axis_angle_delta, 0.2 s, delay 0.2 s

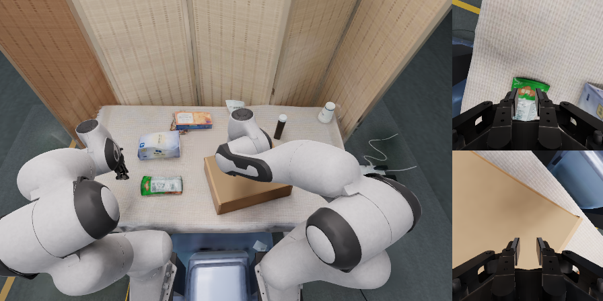R 348 -83 214, -6 1 -100, -73 68 5, 24. L 353 393 174, 1 -4 -100, 95 30 0, 24. Camera -157 -24 1125, 55 -2 -83, 0 -100 2

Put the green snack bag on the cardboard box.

right position: 0.5 0.4 0.5; rotation: 0.03 0.37 0.93 0.2; gripper: 2.4
left position: 0.1 0.0 -0.2; rotation: 0.60 0.28 0.75 0.9; gripper: 2.4
